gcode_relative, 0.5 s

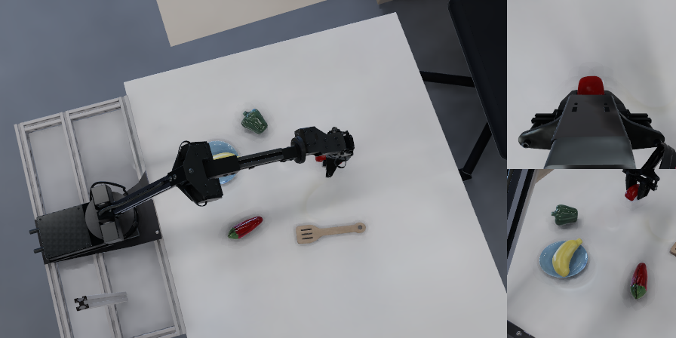R 457 0 48, 3 0 -100, -41 -91 -1, 29. Camera 236 -195 1452, 4 15 -99, 96 -28 0

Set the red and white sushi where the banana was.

G91 G1 X10.8 Y-2.7 Z-14.7 A0.0 B0.0 C0.0 S0.0
